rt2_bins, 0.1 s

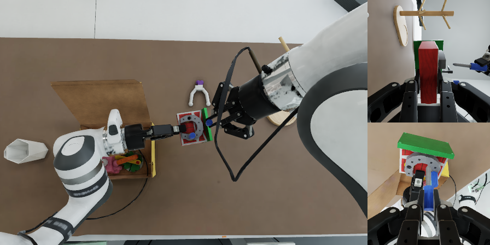R 535 -80 304, -20 51 -83, -92 -40 -2, 15. L 528 -6 190, 18 -98 -7, 2 -6 100, 28. Camera 462 0 751, 15 -2 -99, 1 -100 2

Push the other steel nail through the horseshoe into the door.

0 131 133 129 132 130 128 254 128 128 128 128 128 128 255
